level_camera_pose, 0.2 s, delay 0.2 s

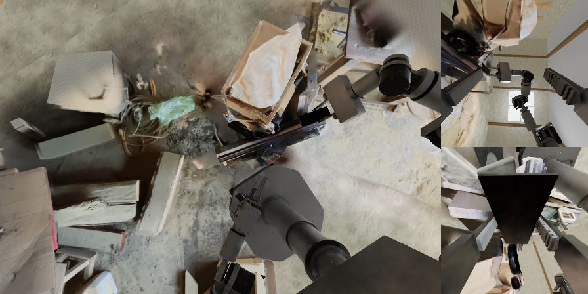R 376 902 156, -39 86 -33, 32 -21 -92, 45. L 124 723 -75, 42 4 91, -2 -100 5, 78. Camera 2029, 0 100 4, 100 0 0
R594726289461586467532479408045 L531681231542504591498400505078

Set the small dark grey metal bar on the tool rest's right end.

R593729291461586467533480408000 L531681231542504590498400505078
